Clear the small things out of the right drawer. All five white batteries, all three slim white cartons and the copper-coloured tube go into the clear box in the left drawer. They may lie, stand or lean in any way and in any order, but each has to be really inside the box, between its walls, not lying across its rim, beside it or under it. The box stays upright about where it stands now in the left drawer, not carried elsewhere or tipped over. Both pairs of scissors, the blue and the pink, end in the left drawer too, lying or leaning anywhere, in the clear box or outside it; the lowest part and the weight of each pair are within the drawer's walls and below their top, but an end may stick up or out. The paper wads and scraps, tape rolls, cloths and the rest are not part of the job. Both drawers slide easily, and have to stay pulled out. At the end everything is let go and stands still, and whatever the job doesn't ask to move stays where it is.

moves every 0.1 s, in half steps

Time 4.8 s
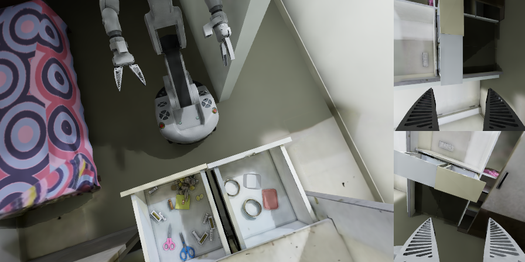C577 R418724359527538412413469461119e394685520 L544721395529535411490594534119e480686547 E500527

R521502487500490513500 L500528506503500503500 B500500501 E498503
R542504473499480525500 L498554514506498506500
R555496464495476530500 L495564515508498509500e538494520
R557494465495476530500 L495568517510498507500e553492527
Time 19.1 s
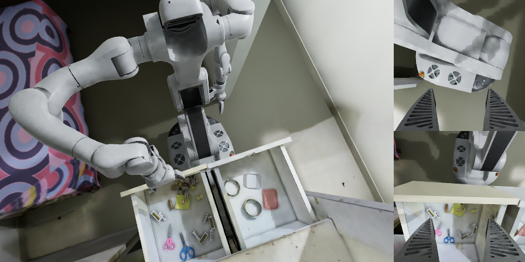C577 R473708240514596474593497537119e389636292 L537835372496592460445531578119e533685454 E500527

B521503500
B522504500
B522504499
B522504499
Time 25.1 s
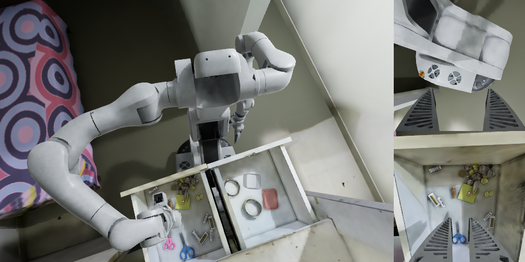C577 R475723205505599487596499529038e405638259 L563835318491592461456531584119e570685400 E500527

R478538515509492507500
R477548519511492506500
R476558525515494506500
R476560525515494508500e515496484
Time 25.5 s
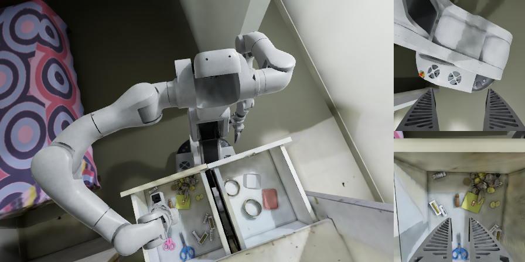C577 R471732209501600496594501533039e407638257 L563835318491592461456531584119e570685400 E500527

R485538516509496505500e512484490
R489524504506496503500
R487530504508496503500
R486538514509496505500
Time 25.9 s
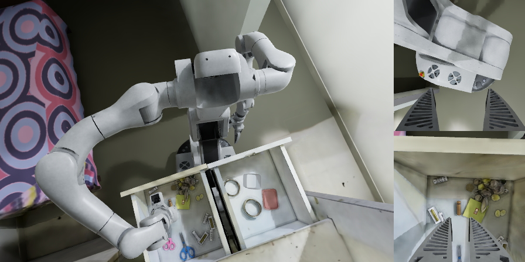C577 R469739211499600501593501536039e409637254 L563835318491592461456531584119e570685400 E500527

R490526511506498503500
R493522507504498503500
R493524505e507492495
R495522505e507490495
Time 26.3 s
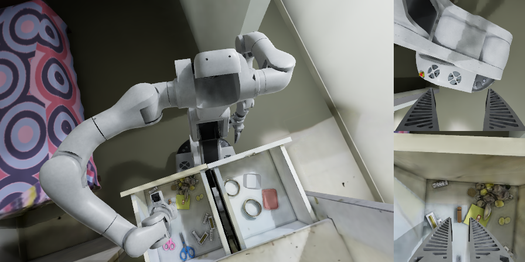C577 R467744213497600505593501537039e410638253 L563835318491592461456531584119e570685400 E500527

R499510494
R499512496500500500500
R498514500
R496514501502498502500
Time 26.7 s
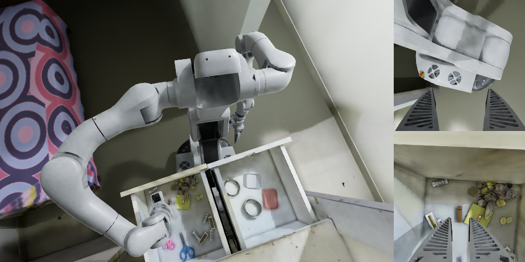C577 R467746212497600505593501537039e411638253 L563835318491592461456531584119e570685400 E500527

R498512502
R498512502
R498508500
hold
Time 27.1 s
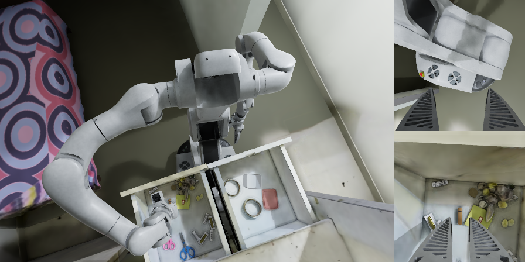C577 R467747213496600505593501538039e411639252 L563835318491592461456531584119e570685400 E500527

hold
hold
R498526498500500500486
R501548496502500498486
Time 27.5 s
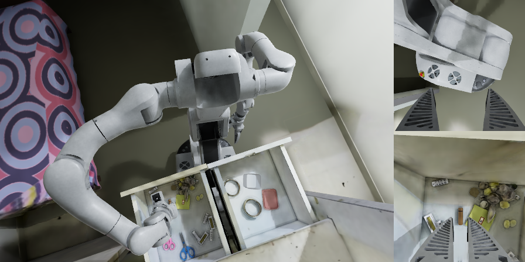C577 R467750212496600505592501538028e412640252 L563835318491592461456531584119e570685400 E500527

R500538500502500498494
R500532502
R500534500
R500534502
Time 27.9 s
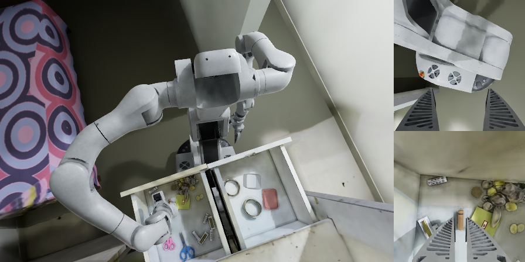C577 R466757213497600506592501538024e412643251 L563835318491592461456531584119e570685400 E500527

R502526502
R502520498
R502518498
R502514498
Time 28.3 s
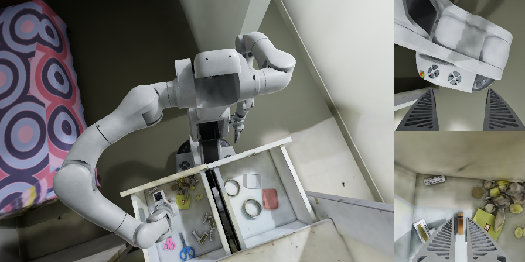C577 R466761213497600506592501538024e413645251 L563835318491592461456531584119e570685400 E500527

R502512498
R501512496
R501512496
R503512496
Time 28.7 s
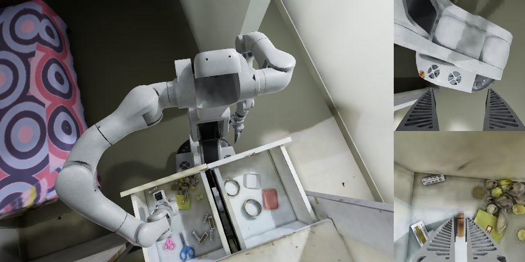C577 R466764213497600506592501538024e413646250 L563835318491592461456531584119e570685400 E500527

R503508496
R502504498
hold
hold
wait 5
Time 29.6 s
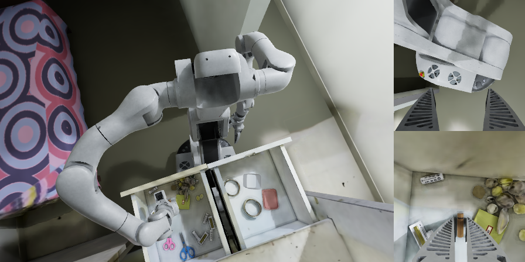C577 R466765213497600506592501538024e413647250 L563835318491592461456531584119e570685400 E500527

R500500498500500500475
R500500498500500500475
R500500500500500500488
R500498500500500500488
R500498500500500500488
R510452502
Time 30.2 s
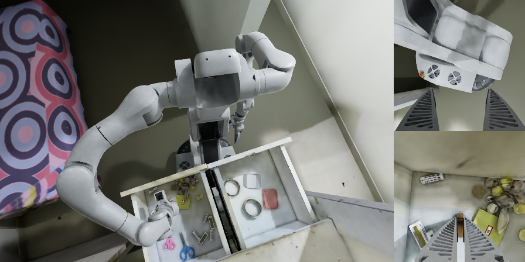C577 R467763213497600506593501538013e413646250 L563835318491592461456531584119e570685400 E500527

R520406501498498500490
R545394509496494499490
R564402516496494497490
R576408518496494497490
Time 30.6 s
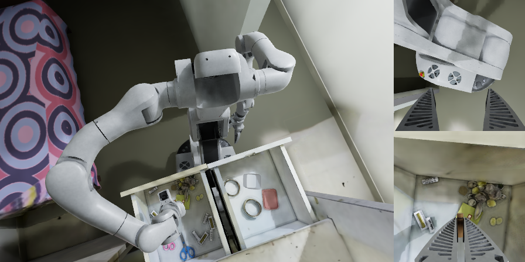C577 R477744215498600505591500541013e415636249 L563835318491592461456531584119e570685400 E500527

R577408516496492497490
R578410516494492497490
R577414516494494497490
R566432516494494497490
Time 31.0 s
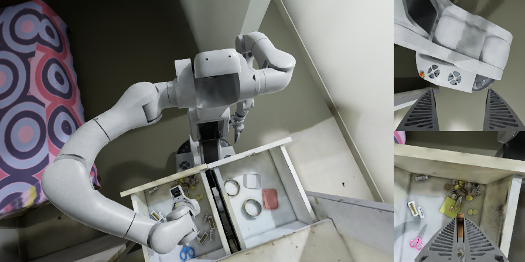C577 R491729219500600502590499544013e420627247 L563835318491592461456531584119e570685400 E500527

R559448513494492497490
R560462517496492497490e542446492
R564470520496494499490e546444491
R563478522496494499490
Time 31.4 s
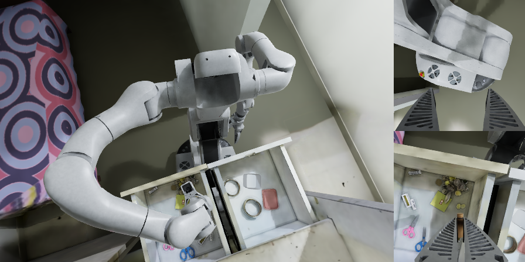C577 R505720222502600499587499549013e429617244 L563835318491592461456531584119e570685400 E500527

R567486524496494497490
R569494527498494498490
R569500527498494498490
R568506529498494498490
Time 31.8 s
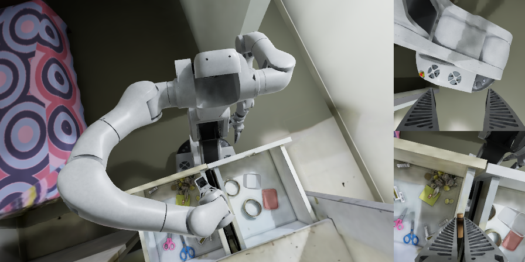C577 R517719225504600496585499552013e437614242 L563835318491592461456531584119e570685400 E500527

R568508529498494498490e556484488
R568512531498492498490e558486489
R567510526496494499490
R567512526496494499490
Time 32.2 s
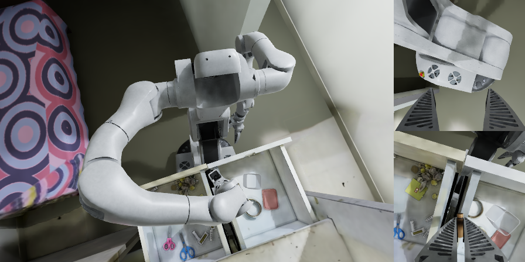C577 R533720231506600493582499557013e450612239 L563835318491592461456531584119e570685400 E500527

R567514526498494498490
R566516528498494498490
R566518528498494498490
R568518529498494498490
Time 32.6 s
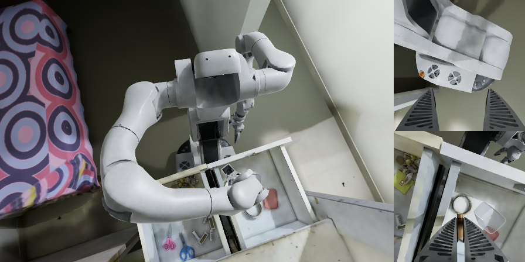C577 R547723235508599491579499561013e461613237 L563835318491592461456531584119e570685400 E500527

R567518526498494498490
R567518526496494499490
R567518526496494499490
R540512518
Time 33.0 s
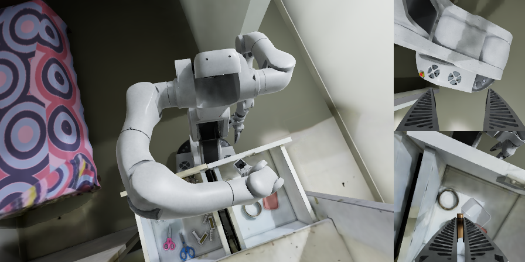C577 R560726240510599489577499564013e473615237 L563835318491592461456531584119e570685400 E500527

R532510515500498500490
R536508514498498500490
R538510514498496500490
R523508512
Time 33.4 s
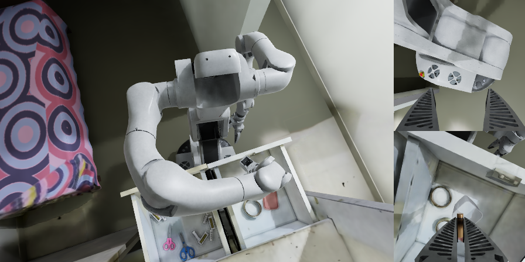C577 R567728242511599488576499566013e480617238 L563835318491592461456531584119e570685400 E500527

R515512506
R515514506
R514514504498500500490
R510512503
